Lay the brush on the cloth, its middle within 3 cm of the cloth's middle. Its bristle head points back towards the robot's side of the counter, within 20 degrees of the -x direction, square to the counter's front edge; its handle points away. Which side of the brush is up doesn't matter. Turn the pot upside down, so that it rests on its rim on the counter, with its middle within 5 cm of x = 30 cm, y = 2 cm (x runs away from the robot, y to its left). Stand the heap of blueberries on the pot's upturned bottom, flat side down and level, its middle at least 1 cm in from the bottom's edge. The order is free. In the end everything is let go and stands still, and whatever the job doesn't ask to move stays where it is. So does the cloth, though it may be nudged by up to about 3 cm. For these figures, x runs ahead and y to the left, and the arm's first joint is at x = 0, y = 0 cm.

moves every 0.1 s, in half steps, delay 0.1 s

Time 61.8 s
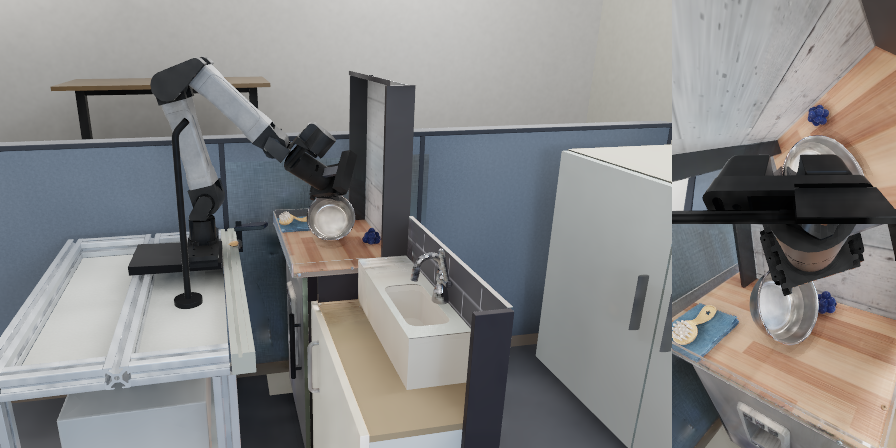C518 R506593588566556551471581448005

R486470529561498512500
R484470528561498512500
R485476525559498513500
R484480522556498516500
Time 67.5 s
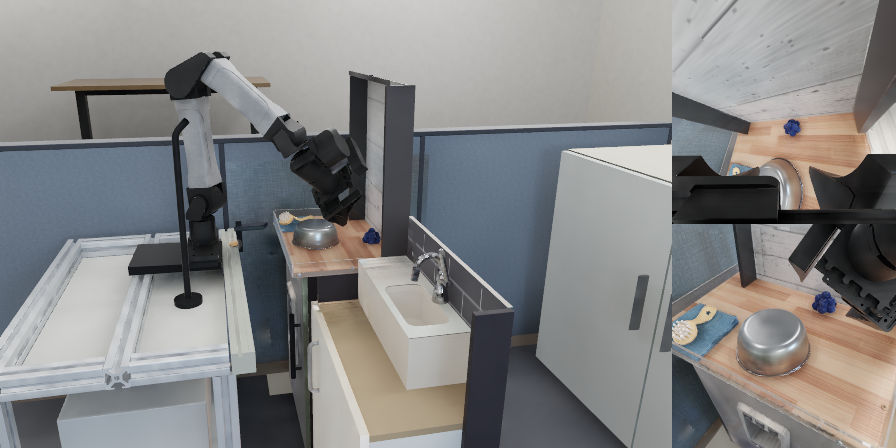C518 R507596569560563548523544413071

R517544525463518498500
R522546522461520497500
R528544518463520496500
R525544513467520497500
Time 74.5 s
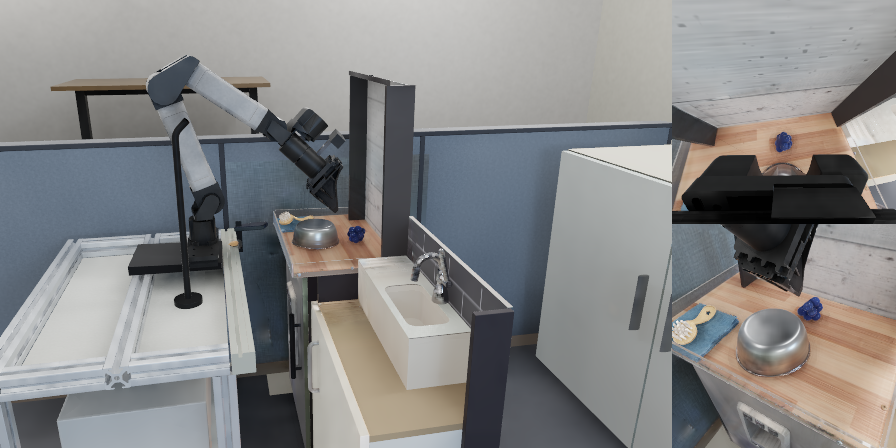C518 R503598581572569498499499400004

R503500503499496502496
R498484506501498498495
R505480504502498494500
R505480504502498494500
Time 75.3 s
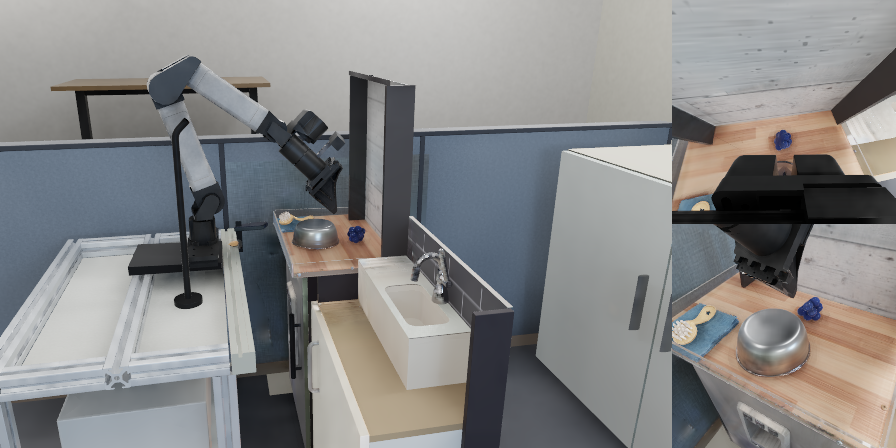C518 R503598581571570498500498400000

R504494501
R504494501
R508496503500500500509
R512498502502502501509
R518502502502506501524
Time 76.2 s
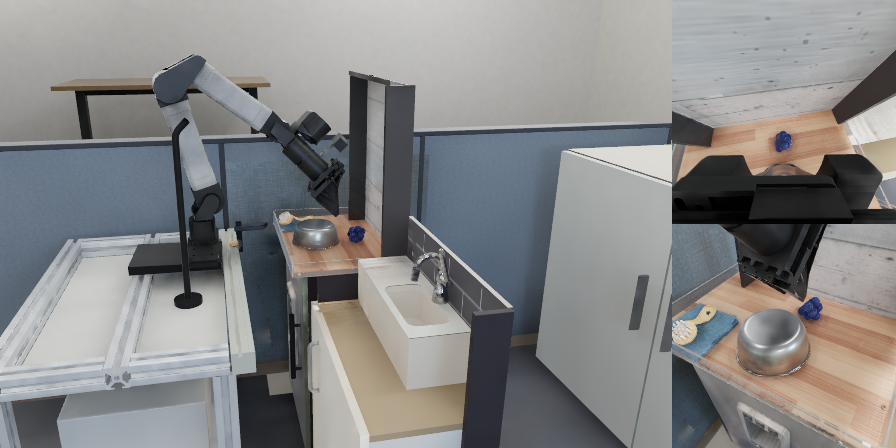C518 R505600581570572497497498400043

R542504499504516501514
R534504499504514501508
R532502498502514501506
R530504497502514501509
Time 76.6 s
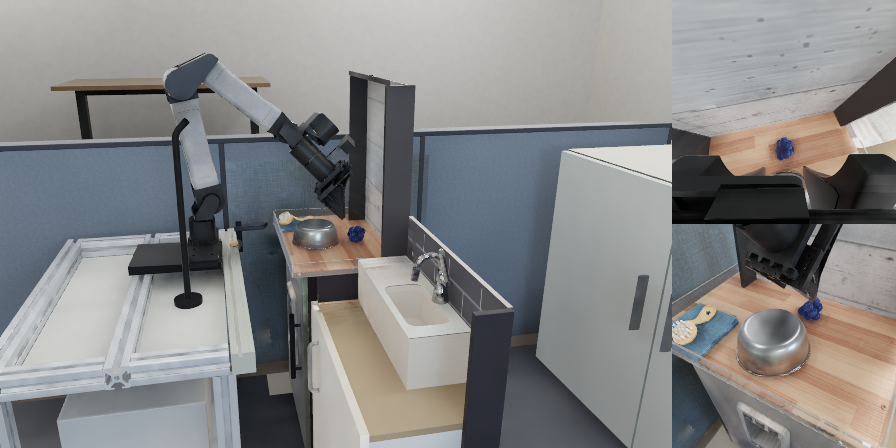C518 R509601582569572494492499400060

R533504496502514501500
R530504497504512501500
R530504497504512501500
R530506497502512501500
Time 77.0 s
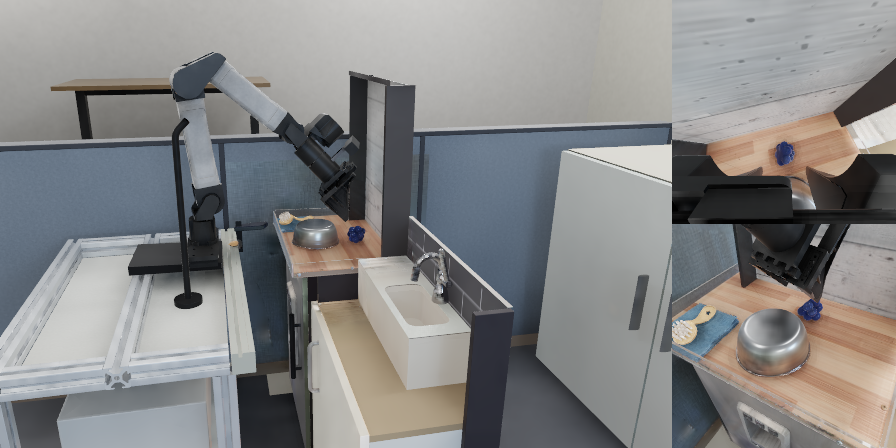C518 R511602582568573492489500401065

R529506495502512501500
R523504495502510501500
R521500494502508501500
R519500494501508498500
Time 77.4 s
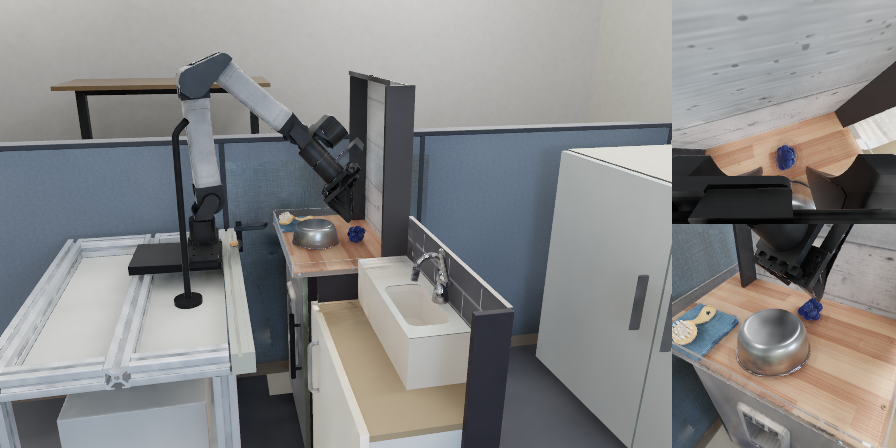C518 R513603582567574491486501401065

R517500493500506500500
R515504494500506500500
R515502494
R512502496
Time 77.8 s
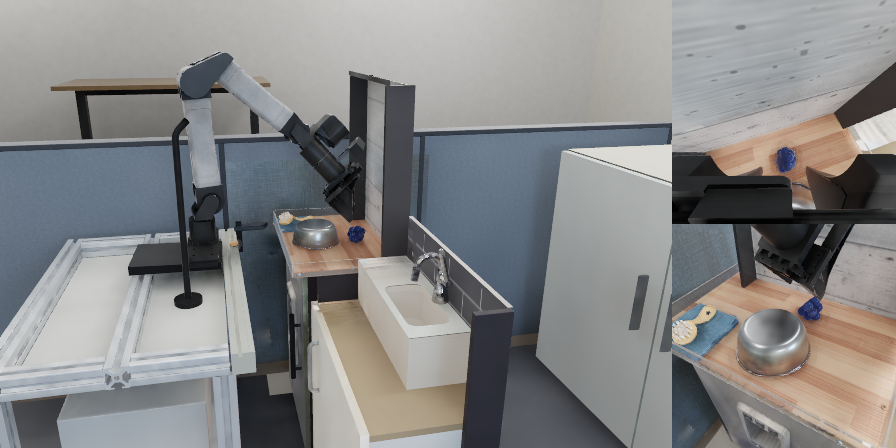C518 R514603582567574490485500401065

R509498497
R506498500
hold
hold
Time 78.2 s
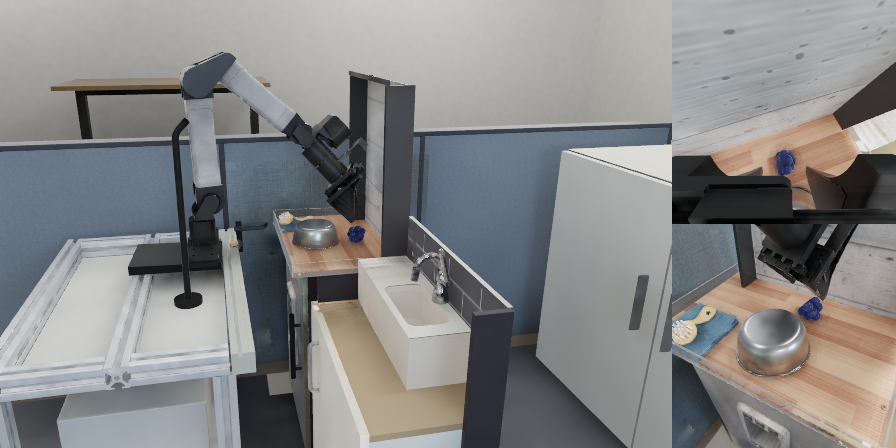C518 R515603582567573489483501401065

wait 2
R503512499
R505526497499500502500
R502544494
R496554492497500508500
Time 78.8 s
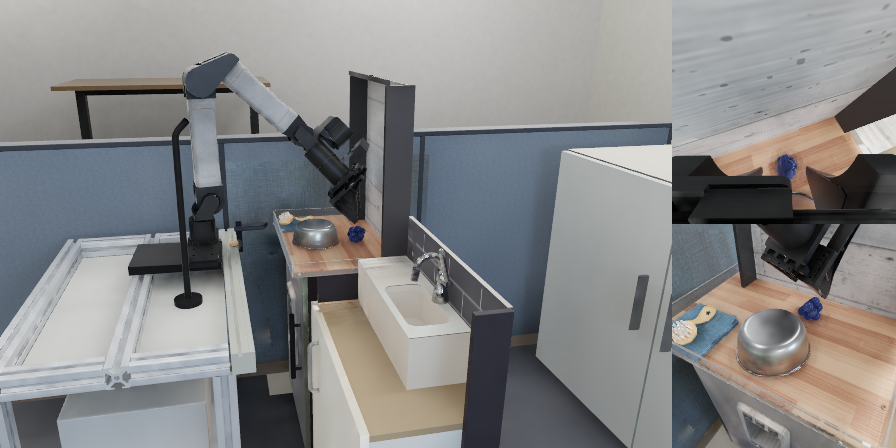C518 R518604582569572489482502402065

R490550492497500509500
R480552491496498511500
R480546491497498509500
R477546492497498509500
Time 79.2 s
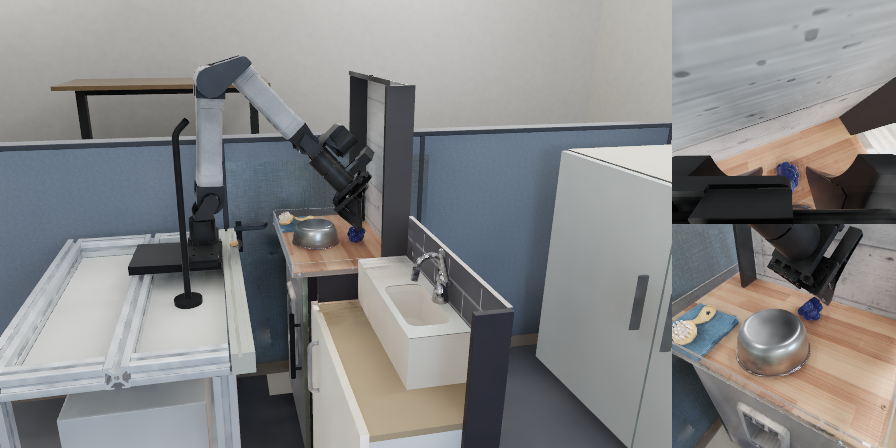C518 R520608582569572488481502402065

R473548491498498512500
R471542492498498512500
R471540492498498512500
R472540495497496509500
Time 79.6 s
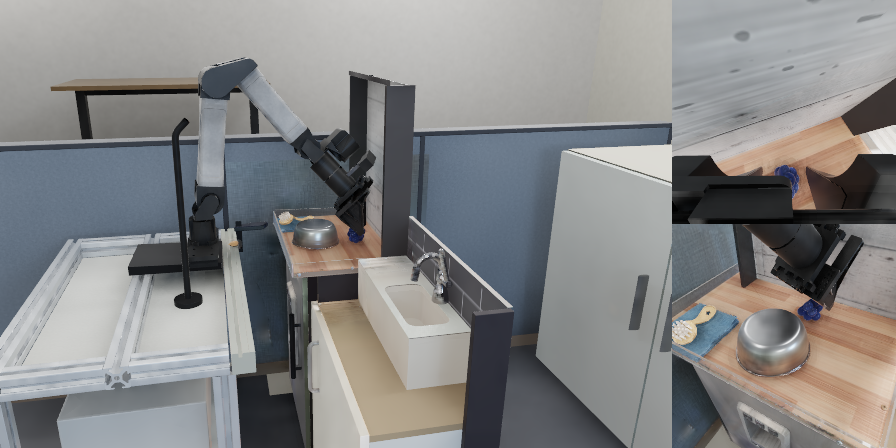C518 R521611581568572488481501402065

R472540497497496509500
R468540496496496511500
R468536494499496510500
R470532496499496510500
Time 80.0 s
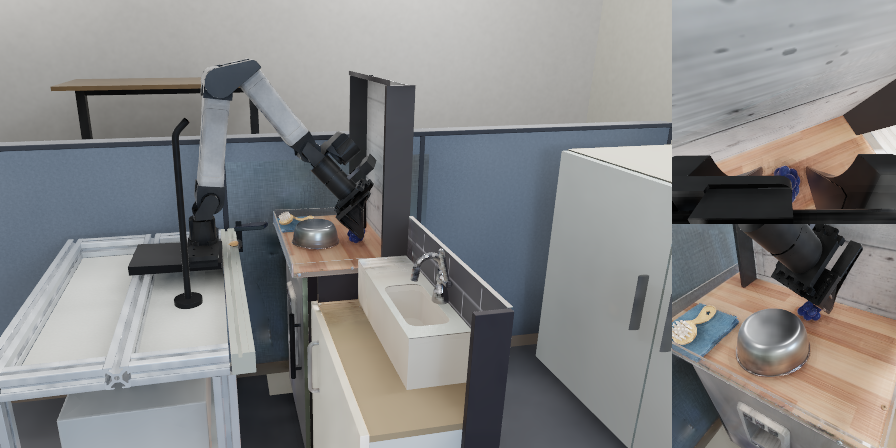C518 R521613581568572488481502402065

R470530496499496510500
R470528496499496510495
R470528496499496510495
R470528496499496510490
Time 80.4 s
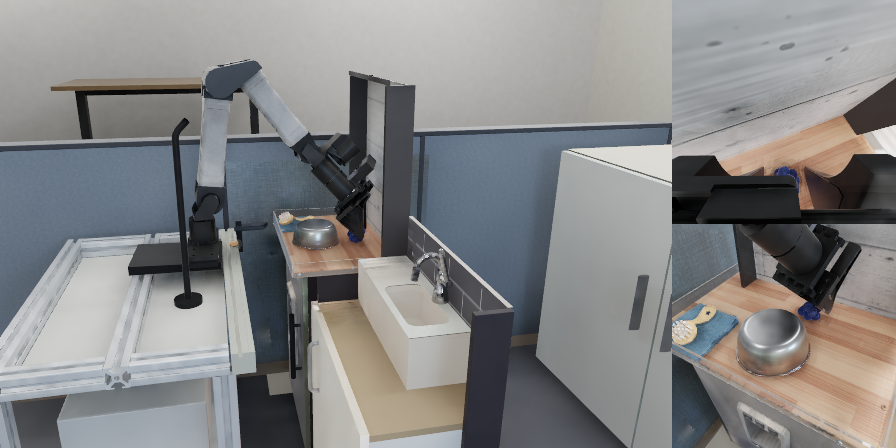C518 R520614581568573488481501402059

R475522498499496508490
R487512502498496506490
R495504503499498502490
R497502501499498502490
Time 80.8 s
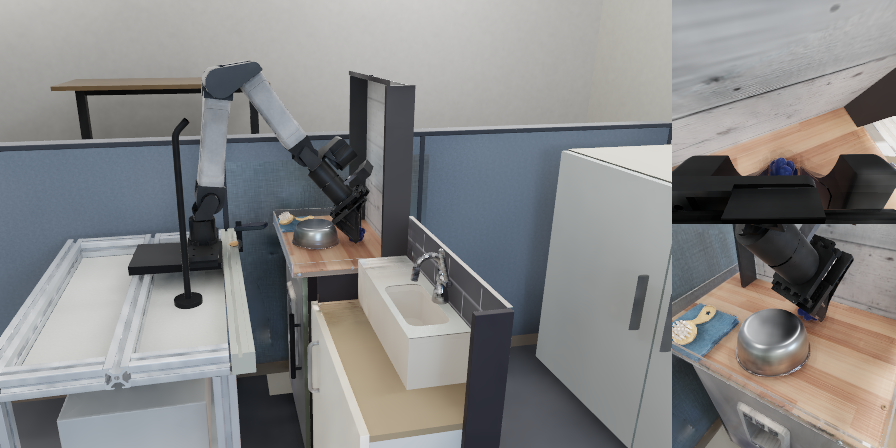C518 R518617580565575488481500402039

R497502501499498502490
R497502501499498502495
R498502499499500502490
R498500499499500502490
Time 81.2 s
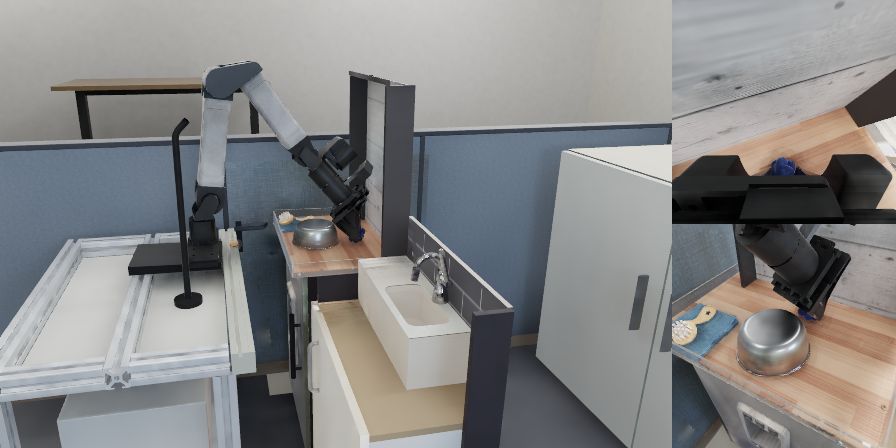C518 R517617581565575488482500402037

R498500499500500500495
R498500499500500500490
R498502499499500502495
R498500499500500500495
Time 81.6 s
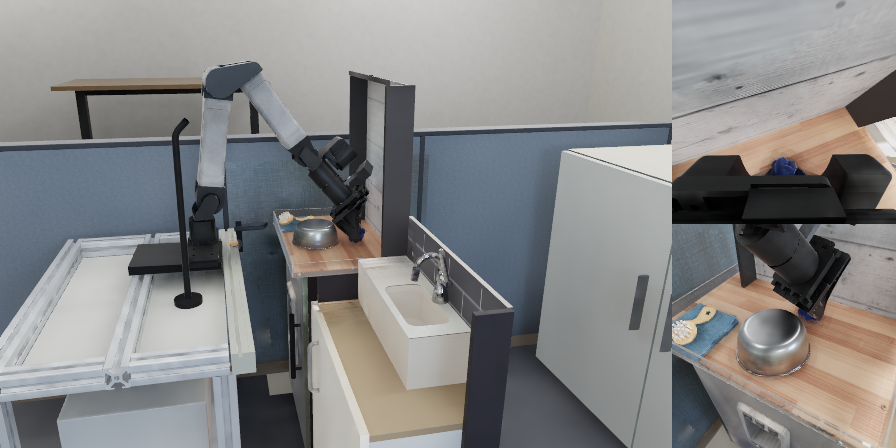C518 R517617581565575489482500402036

R498500499500500500495
R498500499500500500505
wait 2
R499500489500506500500
R496500480500512500500
R496500467500520500500
R495500452498528499500
R494500441498534499500
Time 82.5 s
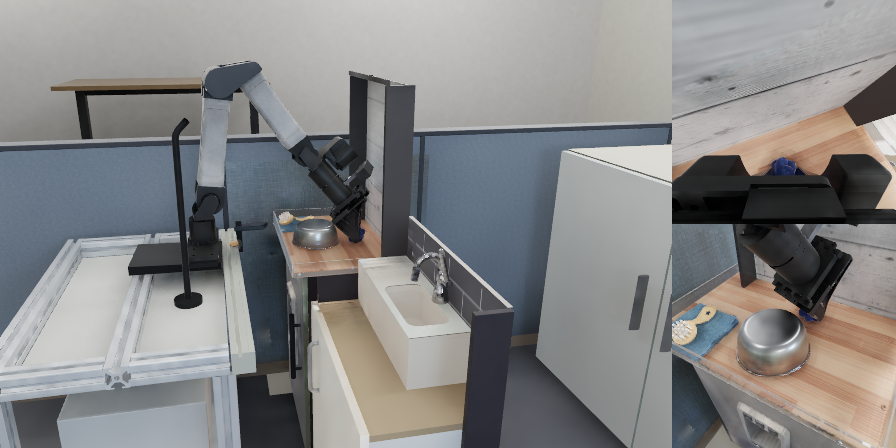C518 R517617579565575487480501402036

R494500435496538499500
R494500449496530499500
R495500452496528499500
R494500456496526499500
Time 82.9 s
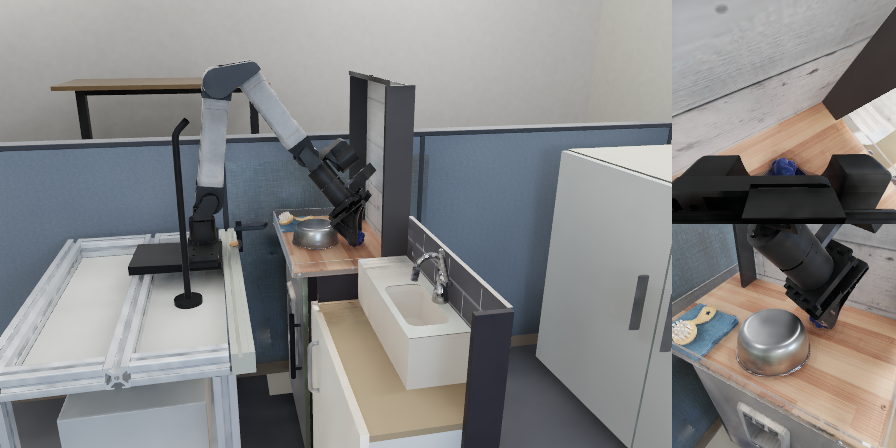C518 R517617572562576478466501406036

R494500454496528499500
R496500461496522499500
R497500465496520499500
R497500465498520499500
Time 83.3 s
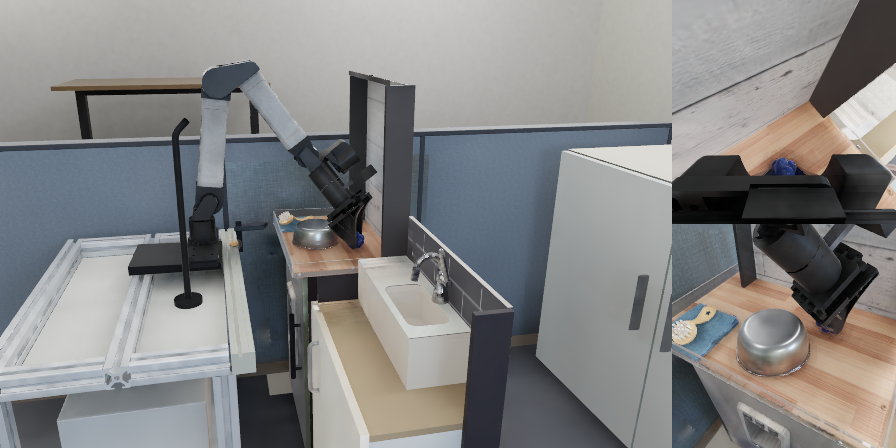C518 R516617568560576473459500409036

R497500465498520499500
R496500467496520499500
R497500470496518499500
R499500470496518499500
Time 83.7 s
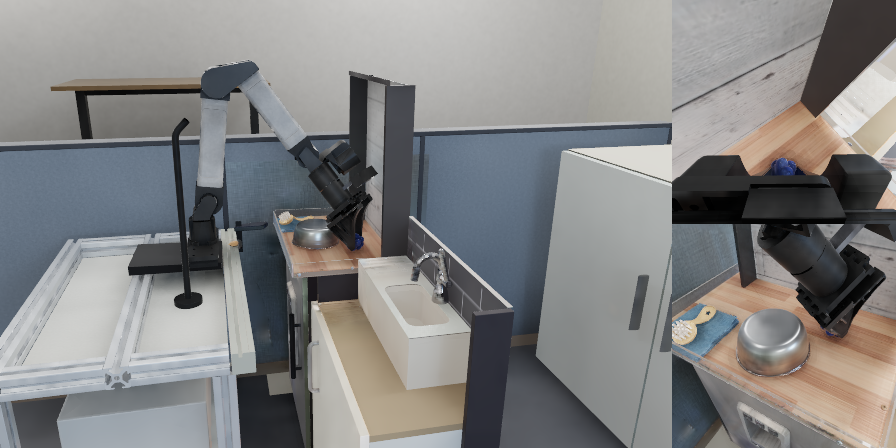C518 R516617565558576470454500411036

R499500472496514499500
R501500477496512499500
R500500481496510499500
R501500484496508499500
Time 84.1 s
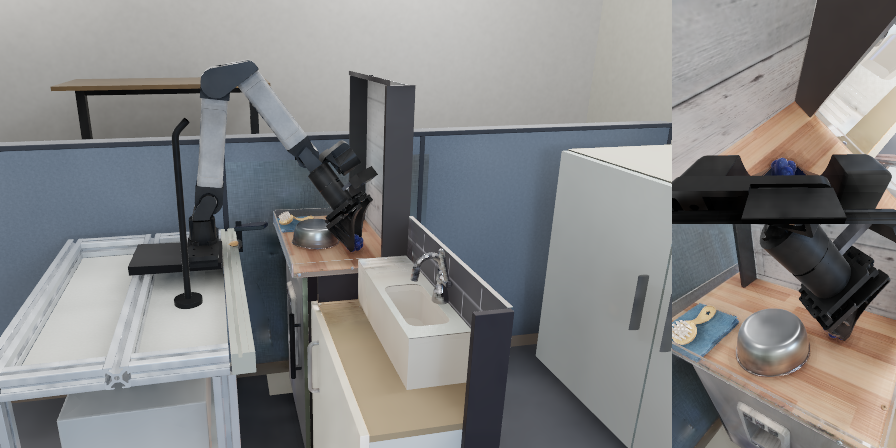C518 R515617564557576469452500413036

R501500484496508499500
R501500484496508499500
R502500488498508499500
R501500490499506497500
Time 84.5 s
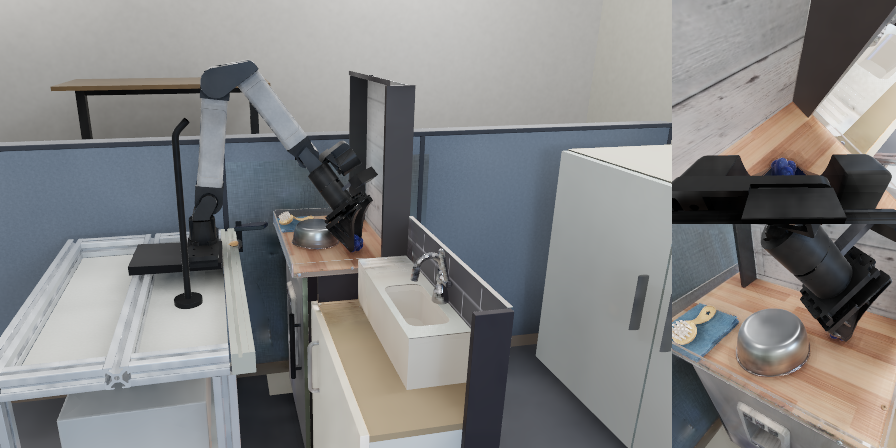C518 R515617563557576467450500413036

R503500492
R502500494
hold
hold
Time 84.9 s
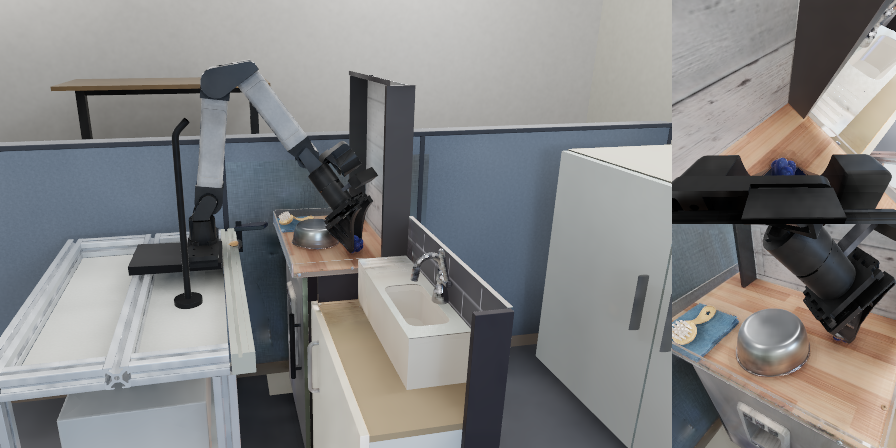C518 R515617562556575465448499414036

hold
hold
hold
hold
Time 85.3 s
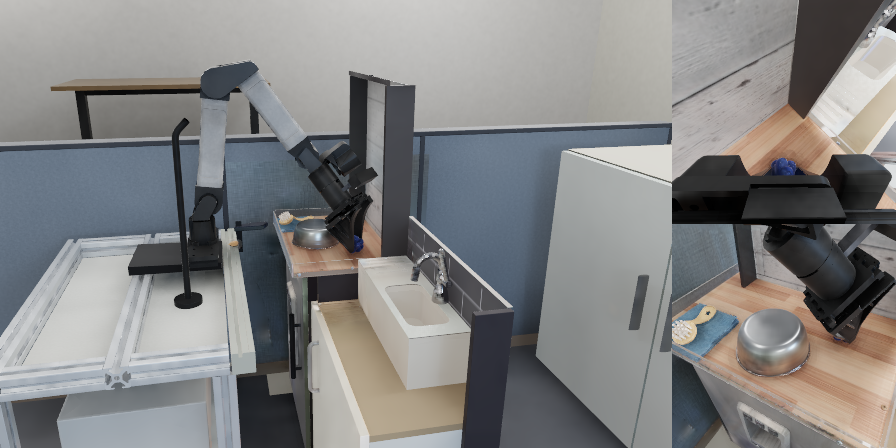C518 R515617561556575465448499415036

hold
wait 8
R499500504500500500527
R499500502500500500527
R501500503500500500518
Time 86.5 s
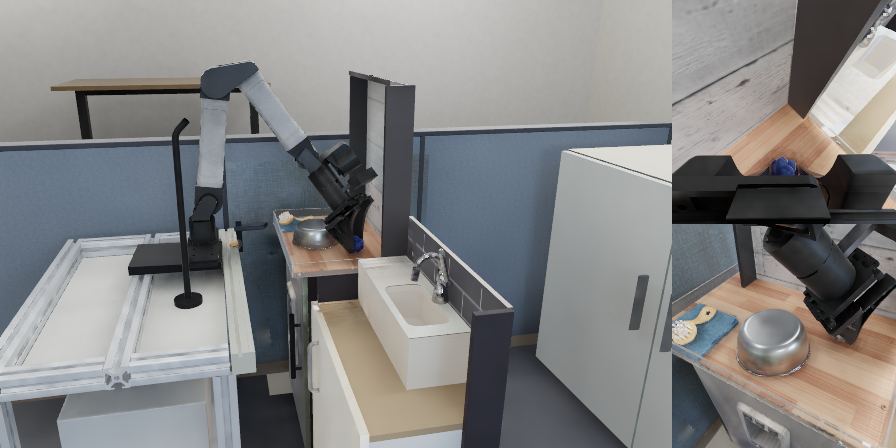C518 R515617561556575465448499415064

R505496504
R505496504
R506494502
R506494500
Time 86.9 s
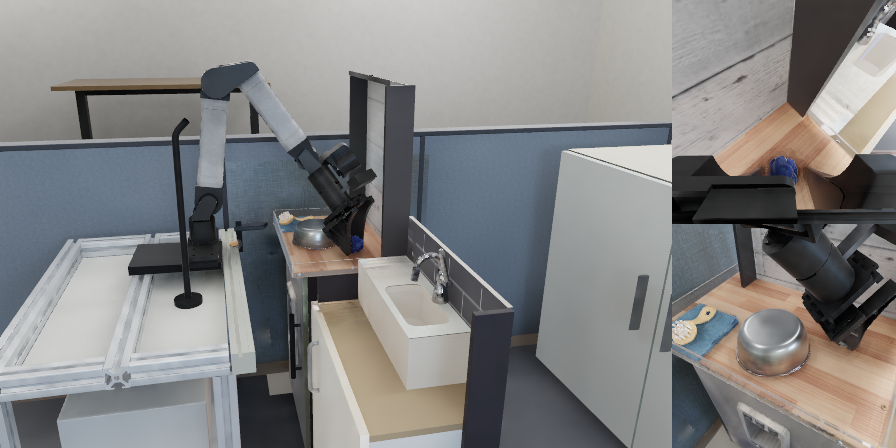C518 R515617561556575465448499415063

R506494500
R506476500
R506456500
R508436501499494496500
R516418501502488488500
R528414505504476480500
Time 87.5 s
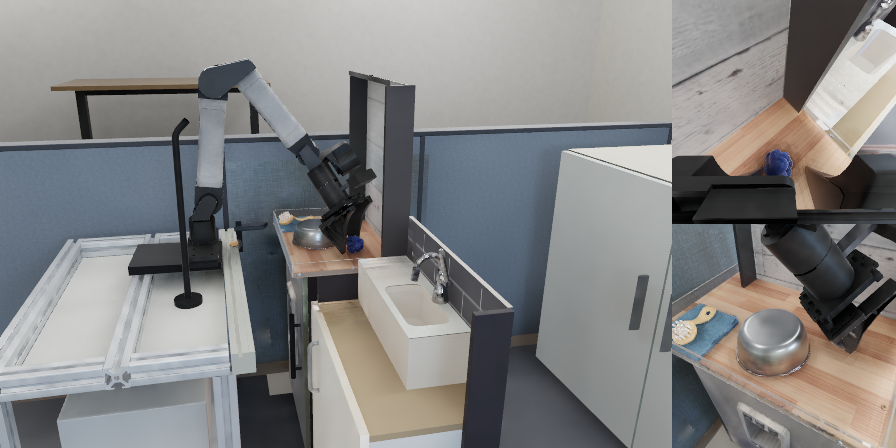C518 R512615561552578465449496414063

R528424505505466478500
R520448504503456480500
R509468505502448482500
R492490506502442488500
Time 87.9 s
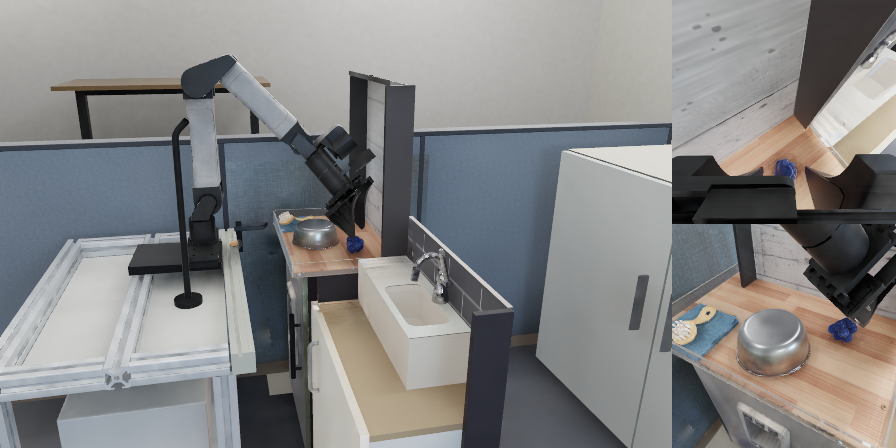C518 R517606562565572475460505408063

R487498508501438490500
R490494511501436485500
R492488516501434484500
R492488516501434484500
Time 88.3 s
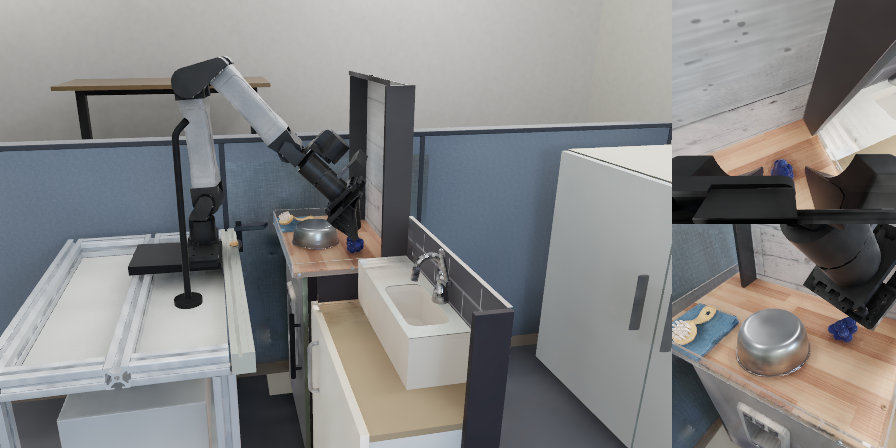C518 R516606561573568497488509401063

R492486516502434482500
R494486519501434479500
R493488521501434479500
R491492520501434479500
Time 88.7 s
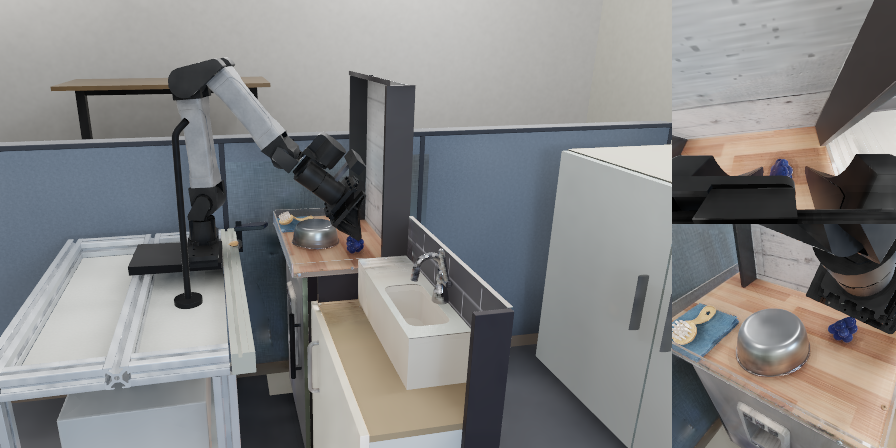C518 R516605562576562519516511402063

R490498518503434480500
R492498516503434480500
R496492518501434477500
R506480515501434473500
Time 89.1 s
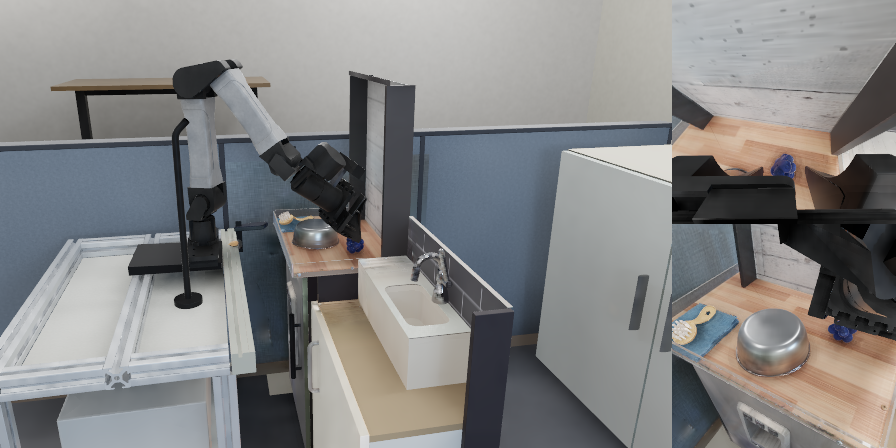C518 R512608563569559543543515411063

R516470509501436466500
R517470506501438465500
R517472506502438463500
R518474504500442462500
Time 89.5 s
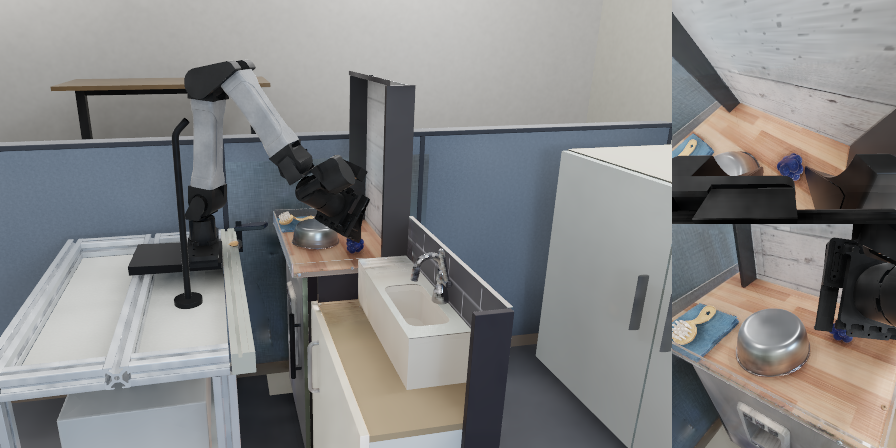C518 R511608565557554562564517425063

R523474499499448458500
R527474496495460458500
R528478492494470460500
R525480494494480468500
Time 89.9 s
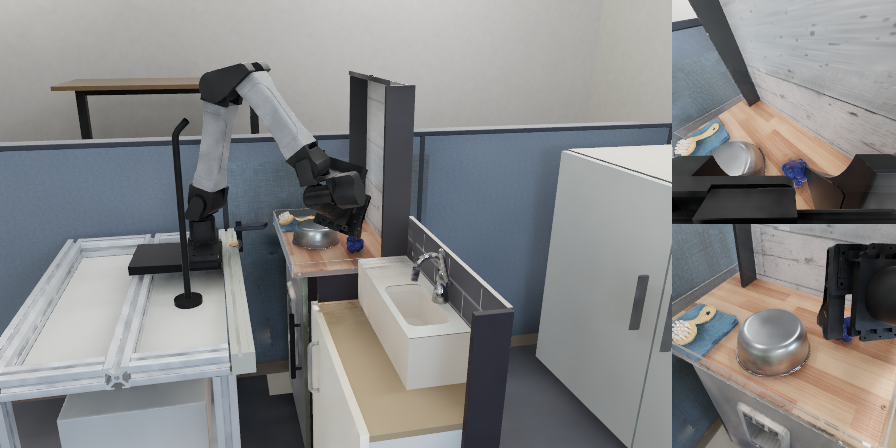C518 R510606566545546577582513444063

R522486492495488477500
R518488491495494484500
R515490492496496488500
R513490492497498491500
